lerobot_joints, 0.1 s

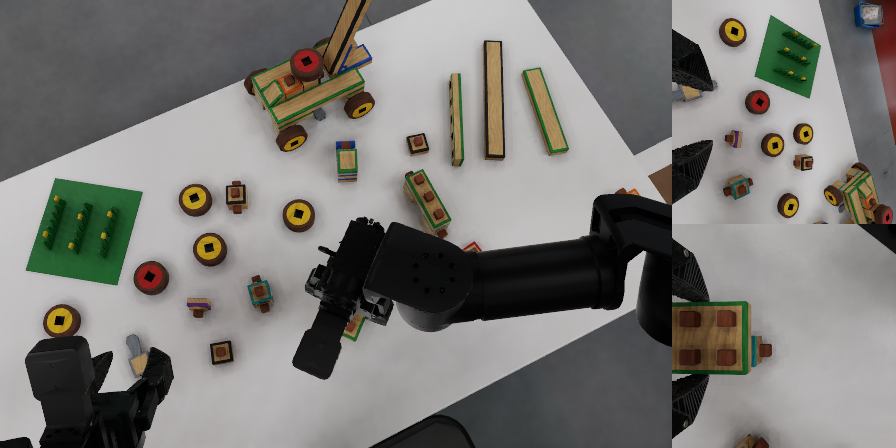R joints -54 -39 80 -111 33 30 84, 381 -103 47, 1 0 -100, 75 66 1, 63. L joints -17 42 -8 -130 123 75 79, 411 177 203, 58 -21 -79, -34 -94 0, 48. Camera 221 -8 1004, 28 -13 -95, -43 -90 0
{"right_j1.pos": -53.6, "right_j2.pos": -39.5, "right_j3.pos": 80.0, "right_j4.pos": -111.5, "right_j5.pos": 32.7, "right_j6.pos": 29.7, "right_j7.pos": 83.8, "right_grip.pos": 67, "left_j1.pos": -16.6, "left_j2.pos": 42.4, "left_j3.pos": -7.9, "left_j4.pos": -129.6, "left_j5.pos": 123.1, "left_j6.pos": 75.2, "left_j7.pos": 79.1, "left_grip.pos": 50}

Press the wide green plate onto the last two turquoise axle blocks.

{"right_j1.pos": -54.0, "right_j2.pos": -39.8, "right_j3.pos": 81.2, "right_j4.pos": -111.3, "right_j5.pos": 31.9, "right_j6.pos": 29.7, "right_j7.pos": 82.7, "right_grip.pos": 23, "left_j1.pos": -16.6, "left_j2.pos": 42.4, "left_j3.pos": -7.9, "left_j4.pos": -129.6, "left_j5.pos": 123.1, "left_j6.pos": 75.2, "left_j7.pos": 79.1, "left_grip.pos": 50}
